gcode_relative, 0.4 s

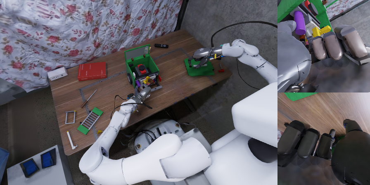R 459 -328 191, 0 0 -100, -98 -18 0, 29, tips -63 -142 232, -62 -181 230, -25 -142 141, -5 -144 132, 11 -151 128. L 529 87 119, 98 -10 -17, -7 -99 14, 20, tips -69 149 214, -69 181 218, -35 149 126, -22 154 116, -3 163 109. Camera 30 341 963, 46 -23 -86, -45 -89 0

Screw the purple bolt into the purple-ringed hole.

T1 G91 G1 X0.0 Y0.0 Z0.0 A0.0 B0.0 C0.0 S30.4
T2 G91 G1 X0.6 Y0.0 Z-1.2 A5.2 B-0.5 C-0.5 S0.0
T2 M100 (thumb) -0.8 -1.0 0.3
